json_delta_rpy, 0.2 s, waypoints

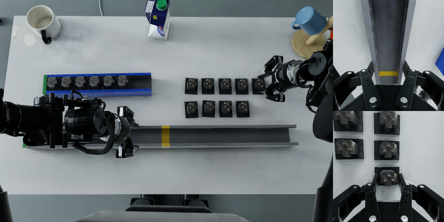R 441 -323 30, 13 25 -96, 99 -1 14, 44. L 273 83 55, 0 -31 -95, 100 -1 0, 62. Camera 149 -1 904, 23 -1 -97, -1 -100 1

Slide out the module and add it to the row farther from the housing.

{"right": {"position": {"x": -0.2, "y": 2.0, "z": 0.6}, "rotation": {"roll": 0.3, "pitch": 0.2, "yaw": 0.3}, "grip": 0.53}, "left": {"rotation": {"roll": 0.1, "pitch": -0.2, "yaw": -0.2}, "grip": 0.63}}
